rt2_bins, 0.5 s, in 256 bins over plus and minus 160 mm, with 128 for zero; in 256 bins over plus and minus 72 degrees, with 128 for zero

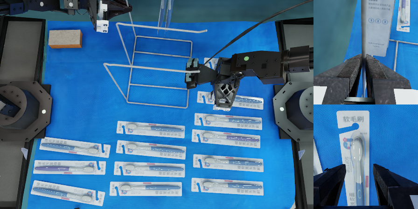R 54 -175 52, -1 -1 -100, 99 -11 -1, 32. L 274 104 175, 8 -96 -25, -100 -8 -1, 2. Camera -162 28 768, 24 -1 -97, 0 -100 1

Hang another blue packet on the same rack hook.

0 126 124 123 128 128 128 122 128 128 128 128 128 128 255
